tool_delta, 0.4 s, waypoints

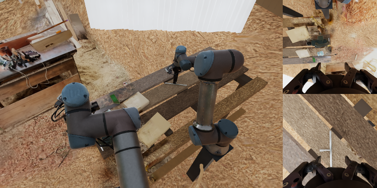R 286 993 1061, -1 100 1, -19 1 -98, 88. L -270 650 450, -24 90 37, -86 -1 -52, 88. Camera 1056, 0 74 67, 100 0 0

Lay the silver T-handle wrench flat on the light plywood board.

R495500518499501496500
